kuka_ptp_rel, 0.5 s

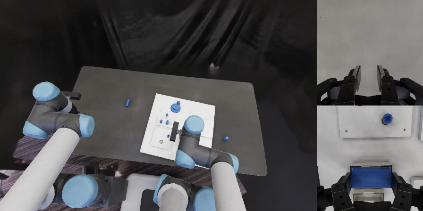R joints -192 -108 152 -133 -90 -93, 272 -169 49, -1 1 -100, 99 -16 -1, 55. L joints -180 -109 136 -117 -90 0, 310 381 140, 0 -1 -100, 0 -100 1, 25. Camera 40 -42 951, 44 3 -90, 10 -100 2

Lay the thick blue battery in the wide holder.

R: PTP_REL {A1 0.08, A2 0.75, A3 0.33, A4 -1.10, A5 -0.04, A6 -0.02}
R: GRIP(14.3)
L: GRIP(25.0)
